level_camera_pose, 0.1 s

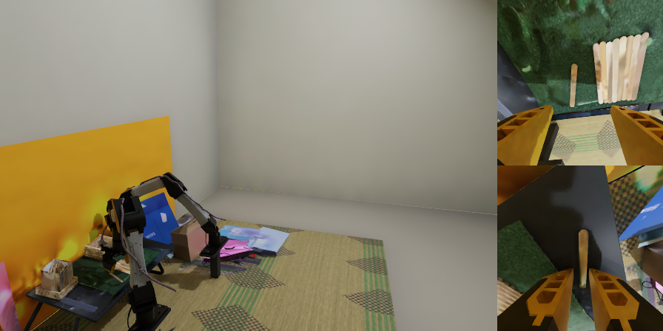R -643 811 1622, -10 99 6, 64 2 76, 20. L -570 791 1312, -11 99 5, 48 1 88, 78. Camera 855, 0 25 97, 100 0 0
R339703655490599506564502576020 L357698578489599505548501588078

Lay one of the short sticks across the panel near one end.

R340704655491599506565501576020 L357696573487599508558501582079
